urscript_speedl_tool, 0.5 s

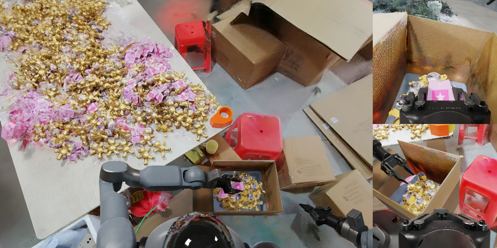R 505 1066 96, -44 75 49, 84 15 52, 0. L 276 1201 201, 82 56 -3, 8 -17 -98, 49. Camera 1470, 0 91 42, 100 0 0

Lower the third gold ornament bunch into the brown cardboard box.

speedl(in_tool([0.000, 0.000, 0.000, 0.00, 0.00, 0.00]), a=5) # right
rq_move(255) # right
speedl(in_tool([-0.135, -0.028, 0.039, 0.08, -0.16, 0.10]), a=5) # left
rq_move(239) # left
